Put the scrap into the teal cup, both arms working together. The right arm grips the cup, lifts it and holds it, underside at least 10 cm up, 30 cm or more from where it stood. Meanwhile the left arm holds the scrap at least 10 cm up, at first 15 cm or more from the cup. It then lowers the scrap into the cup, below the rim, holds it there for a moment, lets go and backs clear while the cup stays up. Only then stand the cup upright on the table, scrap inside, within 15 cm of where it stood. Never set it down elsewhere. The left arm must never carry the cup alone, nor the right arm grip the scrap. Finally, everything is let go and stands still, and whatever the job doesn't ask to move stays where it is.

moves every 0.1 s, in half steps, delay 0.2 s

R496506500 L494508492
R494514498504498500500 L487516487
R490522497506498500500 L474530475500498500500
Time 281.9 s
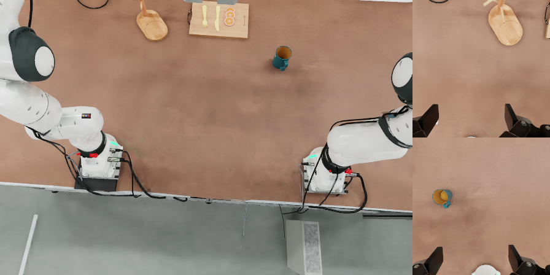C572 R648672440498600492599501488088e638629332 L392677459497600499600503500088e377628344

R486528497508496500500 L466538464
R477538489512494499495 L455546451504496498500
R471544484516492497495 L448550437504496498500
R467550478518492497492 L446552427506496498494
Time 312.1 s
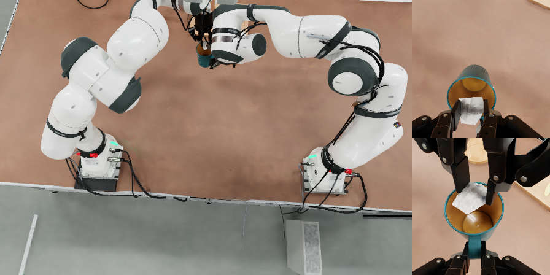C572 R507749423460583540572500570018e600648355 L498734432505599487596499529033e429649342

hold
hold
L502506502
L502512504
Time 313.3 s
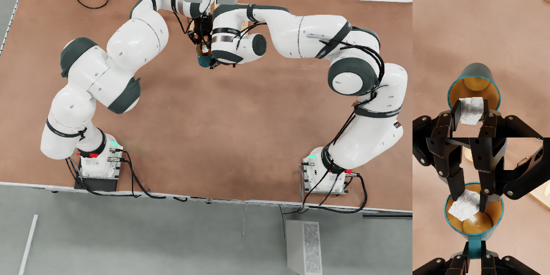C572 R507749423460583540572500570018e600648355 L497738430505599486596499529033e428649341

L505524512
L505522514
L505524514
L505524516
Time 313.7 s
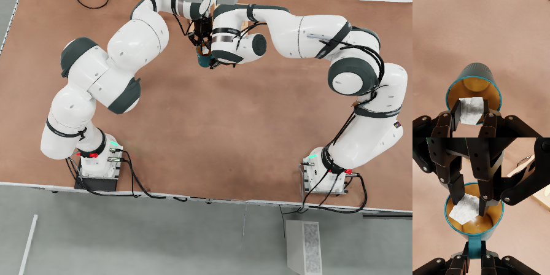C572 R507749423460583540572500570018e600648355 L497739429506599485595499530033e429649341

L505524516
L503524518
L503524518
L503524520
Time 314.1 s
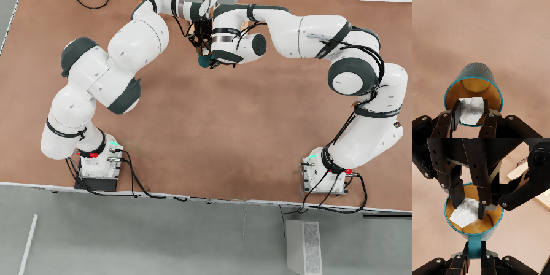C572 R507749423460583540572500570018e600648355 L497741429506599485595499530033e429649341

L505524520
L505526520
L505526520
L503528520
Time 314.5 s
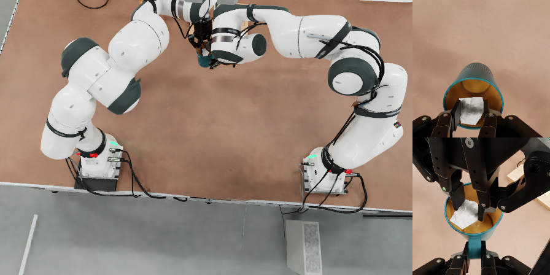C572 R507749423460583540571500570018e600648355 L497742429506599485595498530033e429649341

L503526520
L503526520
L503524520506500504490
L503524520506500504490
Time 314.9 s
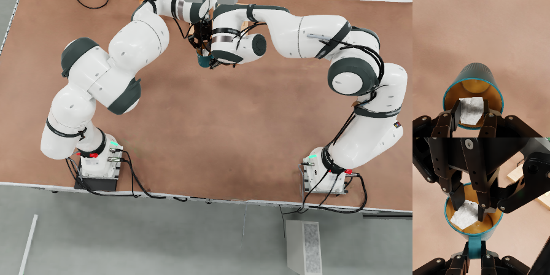C572 R507750423461583540572500570018e600649355 L498743429507599485595498530033e429649341

L503524520506500504490
R498496498 L501520518
R496492498 L501514516
R494492498 L501506512
R496492498 L500496506
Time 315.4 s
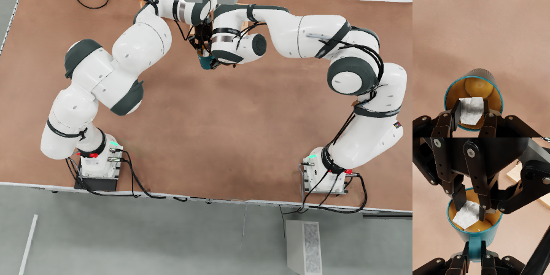C572 R507750423461583540572501570018e600649355 L498746430506599487595498530033e431651341

R500496502 L502486502
R504502504 L504478500
R504506502 L504480498
R504508500 L504484496
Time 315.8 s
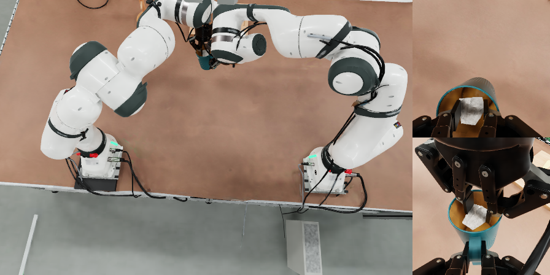C572 R506748423460582540571501570018e600648355 L498748432504599489595499530033e432653341

R502508498 L502488492
R502506498 L502494492
R502506498 L500496492
R502506498 L500498492
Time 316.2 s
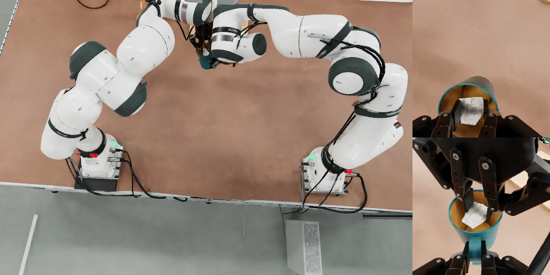C572 R506748423460582540572501570018e600648355 L498746432505599489596499529033e432652341

R502506498 L498498494
R502506498 L498498494
R502506498 L498498494
R502504500 L498500494
L498500496
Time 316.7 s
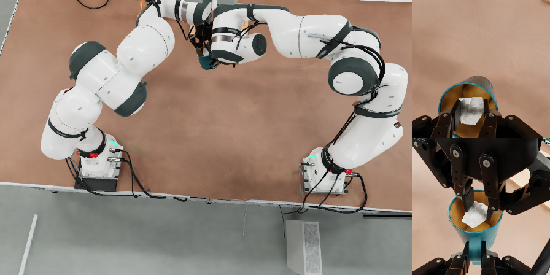C572 R506749423460583540571500570018e600648355 L498745432505599488596499529033e432652341

L498502496
L498504496
L498504496
L498504498
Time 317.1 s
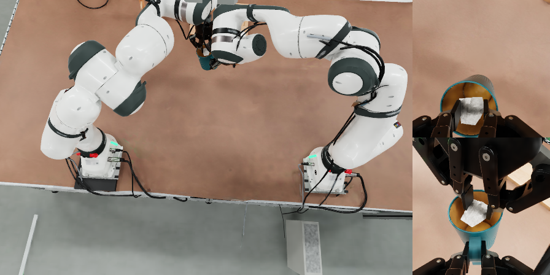C572 R507749423461583540571500570018e600648355 L498745432505599488596498529033e432652341

L496502498
hold
hold
hold
